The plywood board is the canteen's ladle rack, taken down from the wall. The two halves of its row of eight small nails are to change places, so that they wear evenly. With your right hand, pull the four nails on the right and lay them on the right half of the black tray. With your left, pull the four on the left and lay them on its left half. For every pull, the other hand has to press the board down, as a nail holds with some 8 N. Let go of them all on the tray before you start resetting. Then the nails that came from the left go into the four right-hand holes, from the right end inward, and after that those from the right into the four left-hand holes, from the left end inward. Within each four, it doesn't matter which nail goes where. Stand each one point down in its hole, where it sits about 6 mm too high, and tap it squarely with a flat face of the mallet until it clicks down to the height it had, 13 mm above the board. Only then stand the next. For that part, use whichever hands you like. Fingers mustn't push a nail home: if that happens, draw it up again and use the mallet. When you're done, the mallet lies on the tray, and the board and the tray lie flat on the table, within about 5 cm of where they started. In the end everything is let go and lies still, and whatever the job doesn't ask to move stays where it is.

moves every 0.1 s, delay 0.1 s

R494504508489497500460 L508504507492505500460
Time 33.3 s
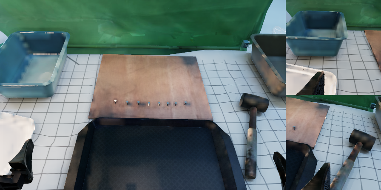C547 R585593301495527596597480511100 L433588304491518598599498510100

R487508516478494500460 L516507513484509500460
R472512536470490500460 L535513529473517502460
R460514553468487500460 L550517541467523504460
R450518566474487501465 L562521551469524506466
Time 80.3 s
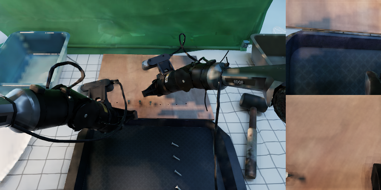C547 R515624376467577555585498553000 L486617333522589541596472509006

R513508491495501497500 L518508423463460505500
R507507493497500498500 L517508424466461511500
R504507494497500498500 L512516437474468514500
R503506495 L506525450480474516500
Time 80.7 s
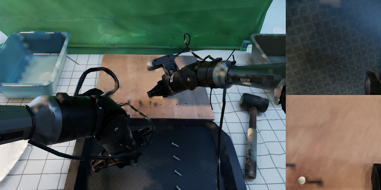C547 R519624375470579553586498551000 L494619308510599511582486555006

R503506495 L500529471488484512500
R502505496 L498529486494491508500
R502505497 L496522494497496505500
R502504497 L495517497498498504500
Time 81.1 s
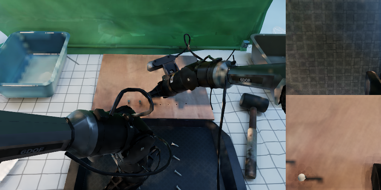C547 R519625374470580552586498551000 L496626299500600499572501569006

R501503498 L496511498498499503500
R501502498 L495508498498499503500
L495507498499499503500
L495507498499499503500
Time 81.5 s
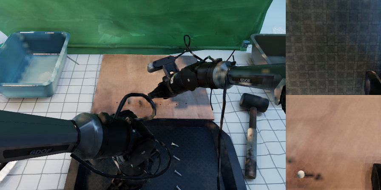C547 R520625374471581551586498552000 L497628299499600499572501570006

L495506498498499503500
L495506498498500503500
L495505499499500503500
L496503500
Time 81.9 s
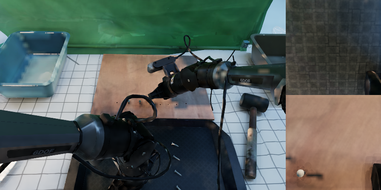C547 R520625373471581551586498552000 L496629298499600499571502570006

L497502500
L498502500
L498502500
L498502500
L498502500
L498501500
L498501500
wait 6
L499500499499500500514
L499500499499500500513
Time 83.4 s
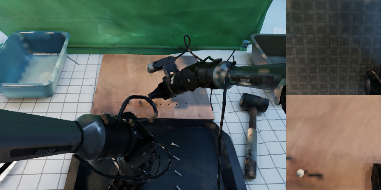C547 R520625373471581551586498552000 L496629298498600498571503570009

L500499500500500500507
L503497501
L504496501
L504497501
L503491501
L503485501
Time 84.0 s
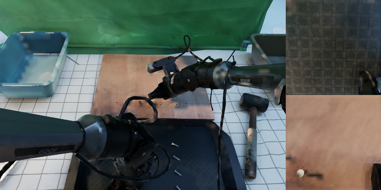C547 R520625373471581551586498552000 L495630298496600497571505570018

L501476513504506495500
L500469524508511491500
L496473548517524487500
L493479566525533485500
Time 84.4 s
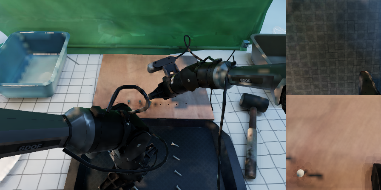C547 R520625373471581551586498552000 L494624302500600501576499565018

L491485580534541488500
L490487585540544493500
L490486587544545501500
L490485588547545508500
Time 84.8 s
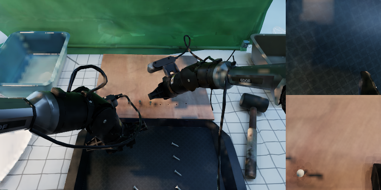C547 R520625373471581551586498552000 L489621326517594529594476524018

L492489584545540514500
L492493579543537518500
L500501564532526514500
L509505553524518510500
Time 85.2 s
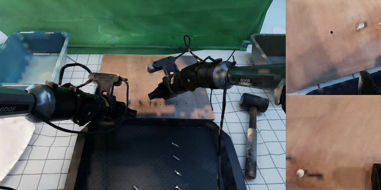C547 R520625373471581551586498552000 L485620351524578558596492472018

L515509539514509504500
L515511531508503500500
L512509523505500498500
L511506518504500498500
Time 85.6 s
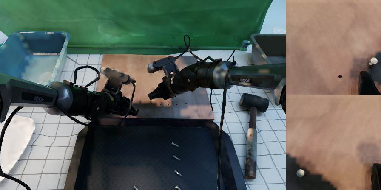C547 R520625373471581551586498552000 L488625362526572564591503459018

L509501514504500498500
L508498512504500497500
L507495509504499497500
L506494508504500497500
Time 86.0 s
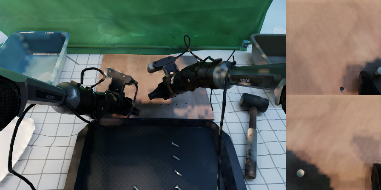C547 R520625373471581551586498552000 L489628365526572564591504459018

L505493507504500498500
L505493507504500497500
L505493507503500497500
L505493506503500498500
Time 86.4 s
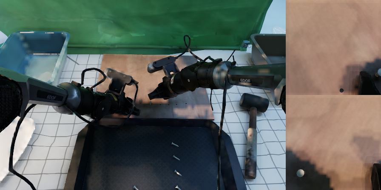C547 R520625373471581551586498552000 L489629365526572564591504459018

L504494505503499498500
L502496503
L501498501
hold
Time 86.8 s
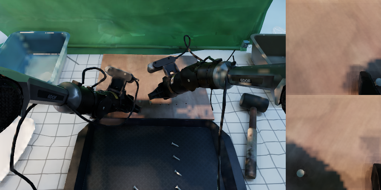C547 R520625373471581551586498552000 L491627367527569567591503459018

hold
hold
R500505500500500500490 L500501499499500500482
R501509500 L500501499499500500482
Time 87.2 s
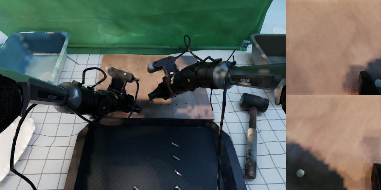C547 R520625373471581551586498552000 L491627367528569567591503460018

R502519497 L500501499500500501494
R504528493 L499501500500500501495
R505531492 L500498501500501501495
R505530492 L501495503
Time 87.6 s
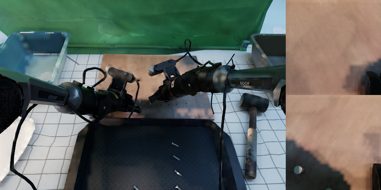C547 R520628373470579553586498552000 L491627367527569567591503459006

R506529490497500498500 L503487506
R506529490495500497500 L504479510
R506529489494500497500 L505471511
R507529489494500497500 L506462513
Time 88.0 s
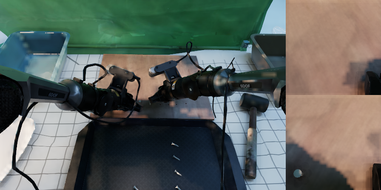C547 R520628374468576556585498552000 L491627367526572564591503459006

R507529489493500497500 L506460512504500498495
R507529488493500496500 L505457511506500497495
R507529488493501496500 L501458503508500496495
R508529488492501496500 L498459497508500496495
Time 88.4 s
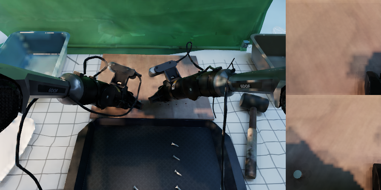C547 R519628374467575557585498552000 L491624367525575561591503459006

R506519492492501496500 L492469484507500497495
R503507496493500496500 L484489471
R501495499494500497500 L485496471
R501486501495500497500 L489494478
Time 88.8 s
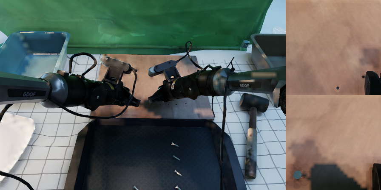C547 R519628374468577555585498552000 L488616362527571565591503459006

R501488501496500498500 L495492490
R500489502 L498492496503500498495
R499489504 L500493500
R499489505 L501493500
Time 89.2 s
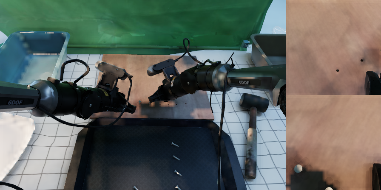C547 R520628373471581550585498553000 L486616358527571566591503459006

R499489505 L501493500
R499489505 L500494500
R499489505 L500495500
R499490505503501502500 L500497500
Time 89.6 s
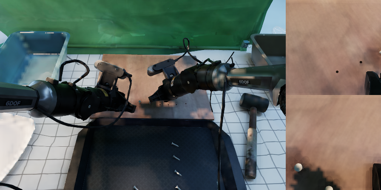C547 R520627372471582549585498553000 L486615358527569567591503459006

R498491505503501502500
R498491505503501502500
R498492504
R498493504
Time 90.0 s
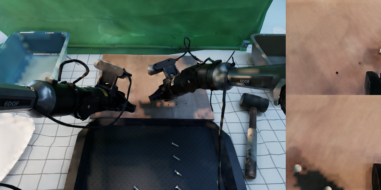C547 R520627373471582550585498552000 L486614358528569567591503459006

R498496503
hold
hold
hold
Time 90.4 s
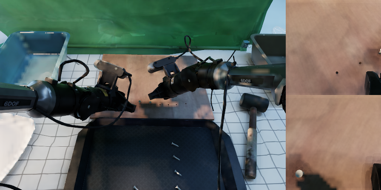C547 R520625374471580551586498552000 L486614358528569567591503459006

hold
hold
R503501500499500499509 L501501493495496497509
R506500501499501499500 L503502486490492494500
R514501502499503499500 L506505468477482488500
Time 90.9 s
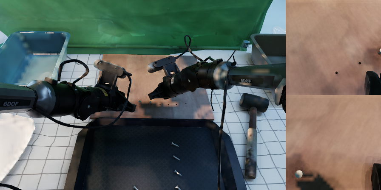C547 R520625374471580552586498552000 L487614357528569567592501460006

R523502504499504499500 L508510452466473484500
R528502504499505499500 L509512440459464484500
R530504503499506499500 L510511436457460486500
R523505501499505500500 L510509435458456492500
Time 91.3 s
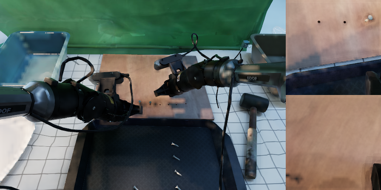C547 R525624376473580553587498548000 L489616345525582551597478487006

R517505500499503500500 L510508434459454496500
R510504499 L510509433463453503500
R505503497 L509510434465453509500
R503504496 L506517445472462512500
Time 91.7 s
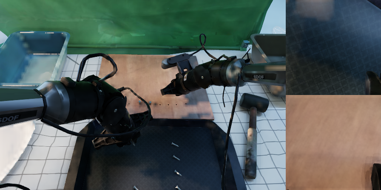C547 R530625377475580555589497545000 L493618324514596522587477544006

R502504496 L502526456478470513500
R502504496 L499530472486482510500
R502504496 L499530484492491506500
R502503497 L498522491495496504500
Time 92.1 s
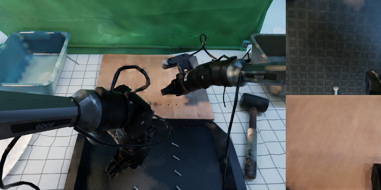C547 R531625377475580554589497545000 L496624310500600502565499576006

R501502499 L498517493496499503500
L499511495497499502500
L498509495497499502500
L498507494497499502500
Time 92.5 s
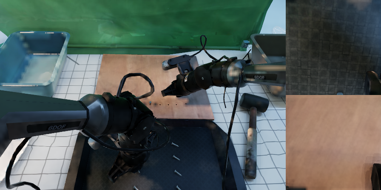C547 R531625376475581554589498545000 L496628309498600500564501577006

L498507494497500502500
L497507494497500502500
L497507494497500502500
L498506495497500502500
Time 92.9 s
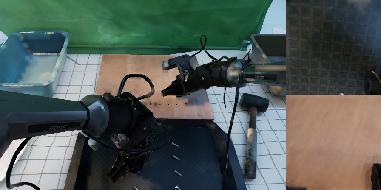C547 R531625376475581554589498545000 L496628309498600500564502577006

L499503497
L500502498
L500502498
L500502499
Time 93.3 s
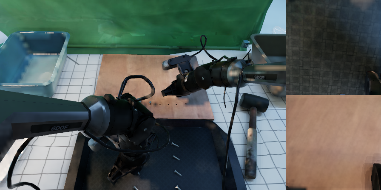C547 R531625376475581554589498545000 L496629309498600499564503577006

L499502499
L499501499
L499501499
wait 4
L499501499500500500514
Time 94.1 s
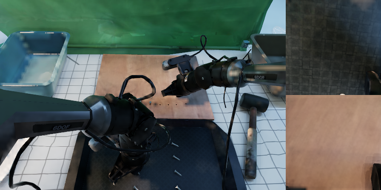C547 R531625376475581554589498545000 L496629309497600498564503577006

L499501499500500500513
L500499500500500500507
L501496502
L501496503
